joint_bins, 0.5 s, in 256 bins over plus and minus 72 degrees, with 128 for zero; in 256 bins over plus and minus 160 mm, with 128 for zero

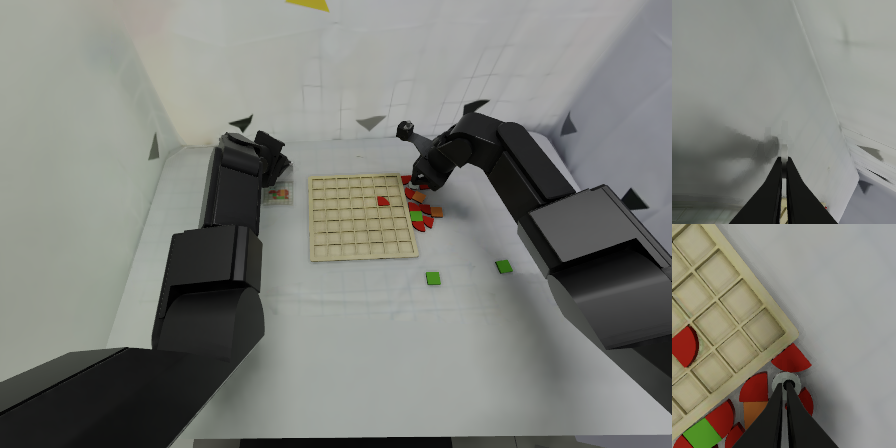R joints -36 16 26 -59 -26 43 67, 638 -152 26, 20 28 -94, 82 -57 0, 3. L joints 29 4 7 63 49 35 -52, 691 144 25, 56 -41 -72, 58 -43 70, 3. Torso joints 60. Base. Camera 220 24 555, 50 0 -87, 0 -100 0

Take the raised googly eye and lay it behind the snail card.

127 128 128 131 129 129 126 3 128 128 123 127 136 128 132 46 128 128 128 128
